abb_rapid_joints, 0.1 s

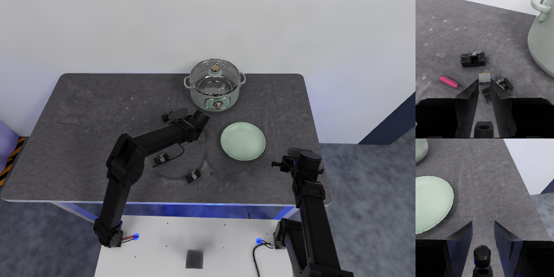R joints -11 49 26 -18 0 0, 270 -358 124, 75 -14 -65, -19 -98 0, 31. L joints -38 127 93 -26 -47 -51, 477 91 78, 72 37 -59, 44 -90 -1, 16. Camera -122 -44 926, 52 1 -86, 1 -100 -1
T_ROB_R: MoveAbsJ [-10.9,48.8,25.8,-17.6,-0.4,-0.4], vmax, fine, tool0;
T_ROB_R: g_MoveTo 30.6;
T_ROB_L: MoveAbsJ [-38.3,126.7,92.7,-25.8,-46.9,-50.7], vmax, fine, tool0;
T_ROB_L: g_MoveTo 16.4;

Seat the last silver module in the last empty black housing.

T_ROB_R: g_MoveTo 31.8;
T_ROB_L: MoveAbsJ [-35.4,127.1,92.2,-22.6,-47.4,-49.2], vmax, fine, tool0;
T_ROB_L: g_MoveTo 1.3;
